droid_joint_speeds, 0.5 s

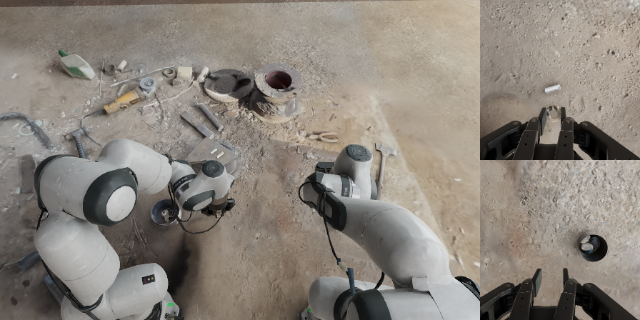R joints -8 -27 9 -164 8 135 -6, 333 -300 172, -3 3 -100, 0 -100 -3, 36. L joints 20 16 -44 -150 32 157 -72, 355 98 38, -2 2 -100, 31 -95 -3, 26. Camera -95 -26 1170, 53 4 -85, 4 -100 -2

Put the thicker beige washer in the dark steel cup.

[0.00, 0.00, 0.00, 0.00, 0.00, 0.00, 0.00, 0.59, 0.29, -0.96, -0.19, -0.32, -1.65, -0.26, 1.61, 1.00]
